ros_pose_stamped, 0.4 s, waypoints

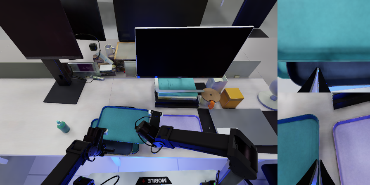R 292 2 98, 68 8 -73, -15 -96 -25, 3. L 191 264 56, 30 -4 -95, -16 -99 -1, 0. Camera -46 55 826, 62 0 -78, -3 -100 -2
right_pose: {position: {x: 0.2922, y: 0.0023, z: 0.0975}, orientation: {x: -0.922, y: 0.118, z: -0.357, w: 0.088}}
right_gripper: {position: 0.0029}
left_pose: {position: {x: 0.1909, y: 0.2643, z: 0.0562}, orientation: {x: 0.985, y: -0.080, z: 0.151, w: 0.006}}
left_gripper: {position: 0.0000}

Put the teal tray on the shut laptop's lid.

right_pose: {position: {x: 0.2938, y: 0.0020, z: 0.0990}, orientation: {x: -0.920, y: 0.125, z: -0.361, w: 0.089}}
right_gripper: {position: 0.0000}
left_pose: {position: {x: 0.1929, y: 0.2622, z: 0.0482}, orientation: {x: 0.985, y: -0.079, z: 0.151, w: 0.010}}
